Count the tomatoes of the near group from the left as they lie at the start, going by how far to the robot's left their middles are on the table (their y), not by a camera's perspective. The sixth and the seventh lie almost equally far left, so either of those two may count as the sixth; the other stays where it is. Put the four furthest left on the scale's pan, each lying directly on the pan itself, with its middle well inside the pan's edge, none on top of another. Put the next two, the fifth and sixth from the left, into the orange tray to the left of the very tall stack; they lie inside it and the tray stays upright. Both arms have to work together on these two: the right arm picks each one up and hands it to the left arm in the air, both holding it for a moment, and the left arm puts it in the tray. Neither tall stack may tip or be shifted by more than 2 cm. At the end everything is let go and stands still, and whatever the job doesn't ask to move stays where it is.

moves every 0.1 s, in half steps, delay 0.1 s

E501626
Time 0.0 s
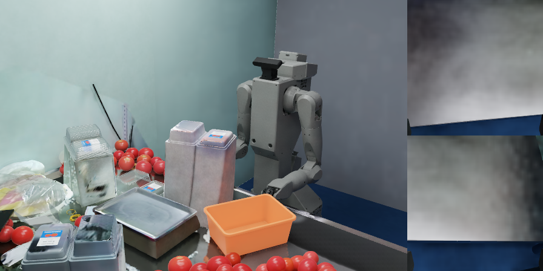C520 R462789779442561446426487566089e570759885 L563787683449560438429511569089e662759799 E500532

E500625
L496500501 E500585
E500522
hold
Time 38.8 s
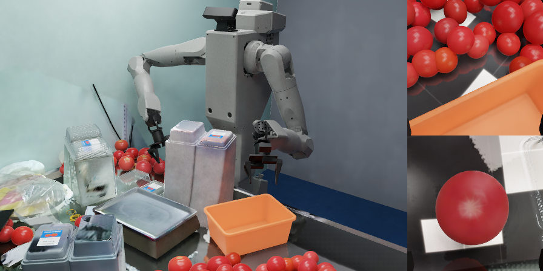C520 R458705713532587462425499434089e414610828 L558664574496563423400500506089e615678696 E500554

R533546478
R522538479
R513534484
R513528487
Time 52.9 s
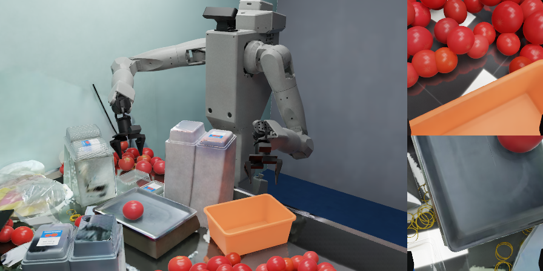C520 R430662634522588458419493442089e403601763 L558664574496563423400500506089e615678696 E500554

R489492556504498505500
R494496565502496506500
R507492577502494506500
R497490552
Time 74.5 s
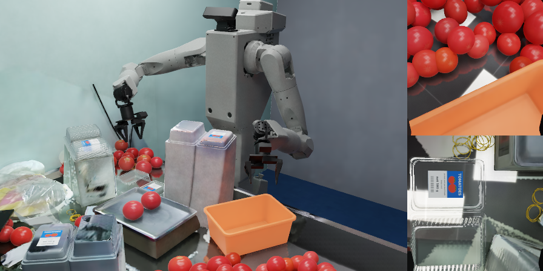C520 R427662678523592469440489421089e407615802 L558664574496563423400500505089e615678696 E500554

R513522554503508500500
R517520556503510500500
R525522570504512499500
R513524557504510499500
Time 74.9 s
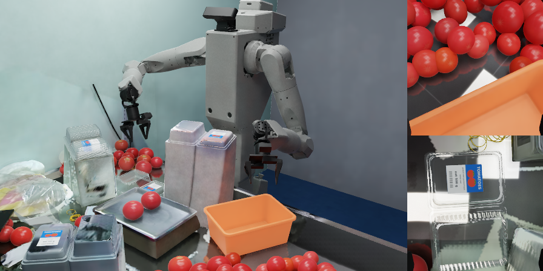C520 R430665686522592468435489424089e409614811 L558664574496563423400500505089e615678696 E500554

R510526556503508500500
R509526560503510500500
R513528572504510499500
R504524559504508499500
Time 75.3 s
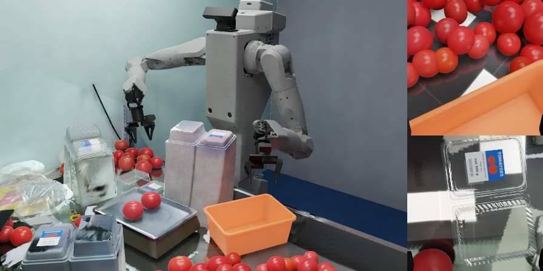C520 R433671697520593468431491429089e411611821 L558664574496563423400500505089e615678696 E500554

R497524557504508499500
R493526560503510500500
R493530570503510500500
R492524559504508499500
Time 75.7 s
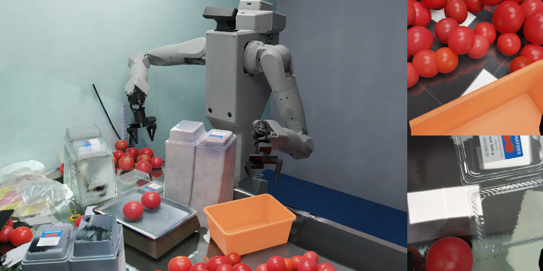C520 R433676709518593468425492434089e414604832 L558664574496563423400500505089e615678696 E500554

R485524554504508499500
R479526553503508500500
R474530566503510500500
R479524553504508499500
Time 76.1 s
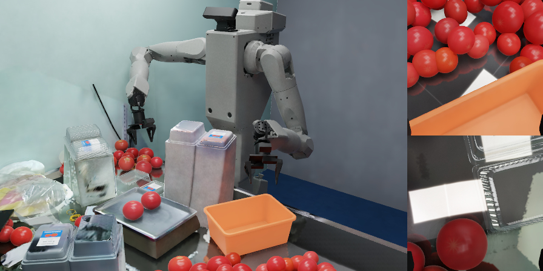C520 R430681717517593468422493438089e416598838 L558664574496563423400500505089e615678696 E500554

R478526549504506499500
R474532550503508500500
R472534557503510500500
R477528553506508501500
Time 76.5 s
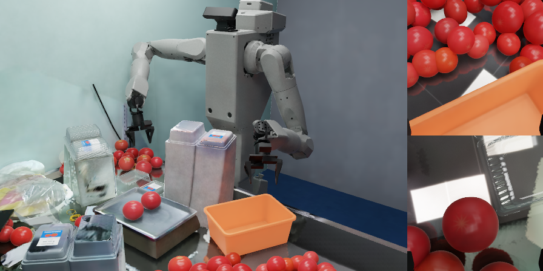C520 R426687728516594469419495442089e418591844 L558664574496563423400500505089e615678696 E500554

R486528524
R495530504
R502532496500502500500
R504530499
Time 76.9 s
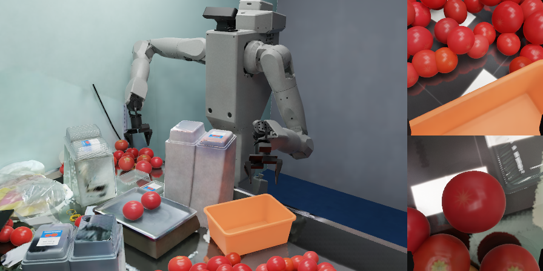C520 R423693733515594470417495445089e419590845 L558664574496563423400500506089e615678696 E500554

R502522499
R499516498
R500514500500502500500
R500516500
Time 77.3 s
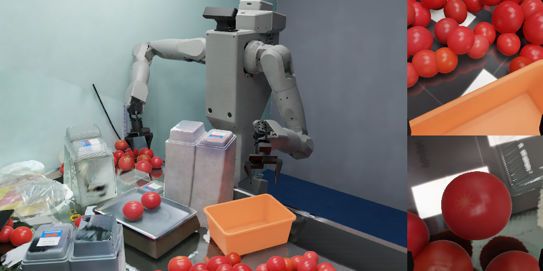C520 R424697733515594470416496445089e419593844 L558664574496563423400500506089e615678696 E500554

R500516500
R502514499
R502506499
hold
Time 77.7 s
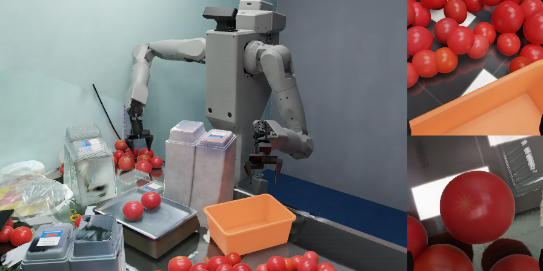C520 R424700733515594470416496446089e419595844 L558664574496563423400500506089e615678696 E500554

hold
hold
R502526490
R506554479
R515560477
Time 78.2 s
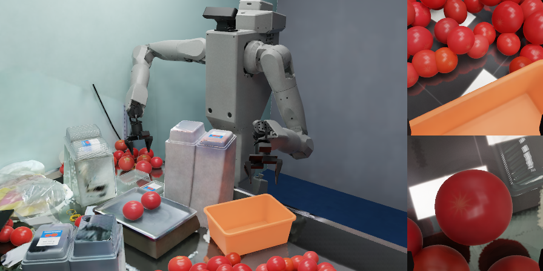C520 R423703732514594470416495446089e419597843 L558664574496563423400500506089e615678696 E500554

R521552478
R512540483
R504536486
R504528489
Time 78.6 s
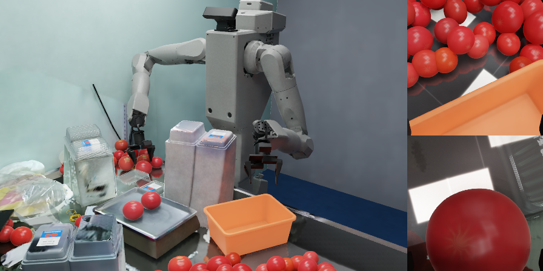C520 R426713728515594470416496446089e419607838 L558664574496563423400500506089e615678696 E500554

R506522492
R509518492
R505516493
R502514496
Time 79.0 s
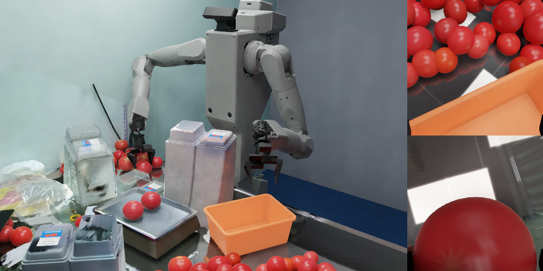C520 R427718727515594470416496446089e419611836 L558664574496563423400500506089e615678696 E500554

R502512496
R505512496
R503512495
R503506497500500500490
